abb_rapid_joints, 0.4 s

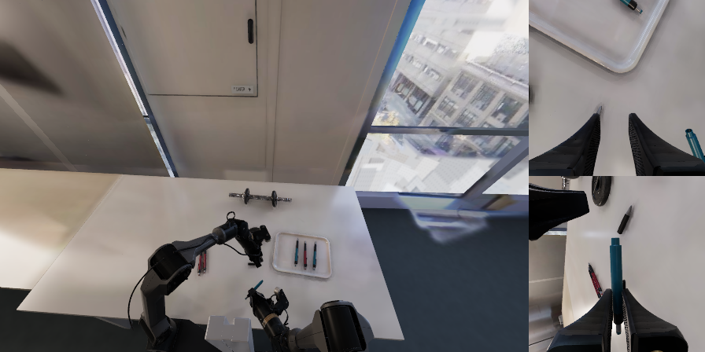R joints 98 100 -25 74 -54 63, 133 8 81, 71 51 -48, -32 -37 -87, 9. L joints -39 108 -74 -28 52 44, 269 -5 92, -7 -35 -93, -90 -38 22, 28. Camera -100 -42 952, 71 4 -71, 6 -100 1
T_ROB_R: MoveAbsJ [98.4,99.7,-25.4,73.9,-54.0,62.9], vmax, fine, tool0;
T_ROB_R: g_MoveTo 9.2;
T_ROB_L: MoveAbsJ [-38.6,108.3,-74.3,-28.0,52.1,43.6], vmax, fine, tool0;
T_ROB_L: g_MoveTo 27.6;

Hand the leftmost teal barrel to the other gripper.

T_ROB_R: g_MoveTo 0.0;
T_ROB_L: MoveAbsJ [-39.4,98.4,-61.5,-35.7,50.0,36.3], vmax, fine, tool0;
T_ROB_L: g_MoveTo 28.3;
